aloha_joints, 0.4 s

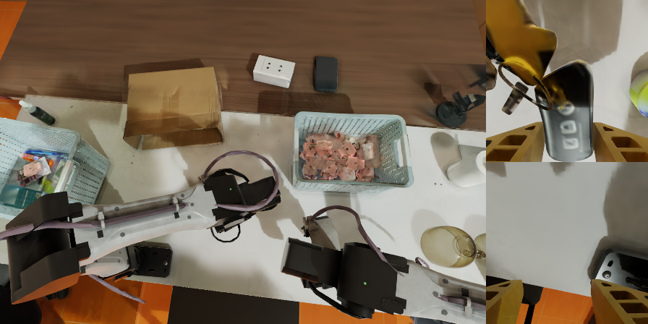R joints 79 67 47 -71 0 64, 29 -148 98, -1 -1 -100, 27 -96 1, 49. L joints -64 97 62 -57 -3 -98, 130 64 52, 4 6 -100, 55 -83 -3, 32. Camera 53 0 719, 31 6 -95, 8 -100 -4
[-1.125, 1.687, 1.077, -0.999, -0.057, -1.702, 0.34, 1.380, 1.167, 0.825, -1.244, 0.002, 1.117, 0.52]

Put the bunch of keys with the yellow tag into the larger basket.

[-1.117, 1.552, 1.399, -1.406, -0.060, -1.691, 0.00, 1.380, 1.167, 0.825, -1.244, 0.002, 1.117, 0.53]
